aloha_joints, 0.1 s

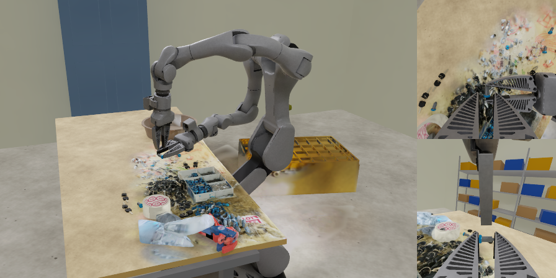R joints -92 -16 -30 -115 2 -18 -2, 584 70 140, 86 49 -13, 51 -85 14, 32. L joints -33 12 134 -63 -86 54 -48, 594 84 184, 3 -16 -99, -86 -51 6, 29. Camera 960 1686 808, -32 -88 -34, -94 34 0
[-0.569, 0.209, 2.335, -1.098, -1.504, 0.949, -0.830, 0.25, -1.603, -0.279, -0.530, -2.006, 0.030, -0.309, -0.040, 0.27]

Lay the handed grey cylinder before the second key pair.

[-0.558, 0.207, 2.333, -1.096, -1.508, 0.946, -0.819, 0.25, -1.603, -0.280, -0.530, -2.006, 0.029, -0.309, -0.041, 0.21]
